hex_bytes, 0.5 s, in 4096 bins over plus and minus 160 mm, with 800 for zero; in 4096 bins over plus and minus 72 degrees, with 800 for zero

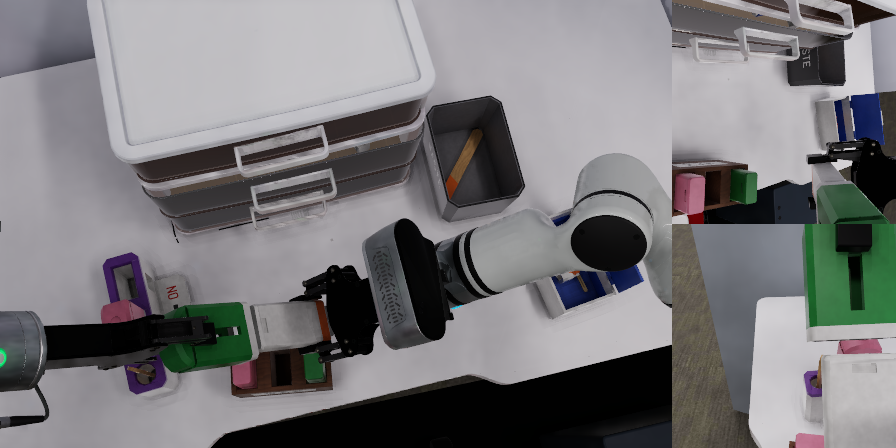R -26 738 106, -71 69 -14, -21 -2 98, 44. L -130 631 76, 70 70 13, 69 -71 14, 33. Camera 978, 0 96 28, 100 0 0

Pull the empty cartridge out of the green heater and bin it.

8297F96E3800800800FFF808869783800800800FFF
